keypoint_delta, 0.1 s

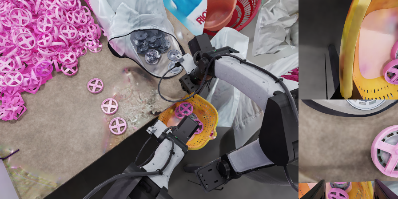R 157 658 311, -12 98 16, 81 1 58, 52. L 99 760 107, 13 97 22, 61 -25 75, 4. Camera 706, 0 94 35, 100 0 0

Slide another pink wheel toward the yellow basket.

R510487536502499522506498498 L498500498501500499506498506
